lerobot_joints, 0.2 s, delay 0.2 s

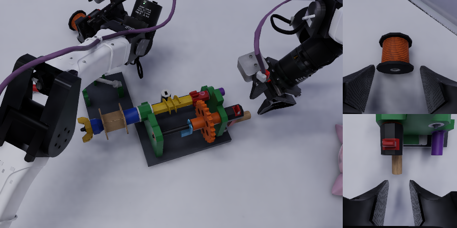R joints 3 121 96 -77 -38 -111, 365 -206 82, -19 61 -77, 94 33 2, 32. L joints -27 157 128 -20 -69 -47, 598 166 36, 64 72 -27, 75 -67 1, 73. Camera 3 12 706, 47 -5 -88, -1 -100 5
{"right_j1.pos": 2.7, "right_j2.pos": 121.3, "right_j3.pos": 96.2, "right_j4.pos": -77.0, "right_j5.pos": -38.2, "right_j6.pos": -110.7, "right_grip.pos": 36, "left_j1.pos": -27.4, "left_j2.pos": 156.7, "left_j3.pos": 128.4, "left_j4.pos": -20.1, "left_j5.pos": -68.6, "left_j6.pos": -46.7, "left_grip.pos": 82}

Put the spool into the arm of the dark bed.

{"right_j1.pos": 2.7, "right_j2.pos": 121.3, "right_j3.pos": 96.2, "right_j4.pos": -77.0, "right_j5.pos": -38.2, "right_j6.pos": -110.7, "right_grip.pos": 36, "left_j1.pos": -27.2, "left_j2.pos": 157.0, "left_j3.pos": 128.3, "left_j4.pos": -19.2, "left_j5.pos": -68.5, "left_j6.pos": -46.0, "left_grip.pos": 82}
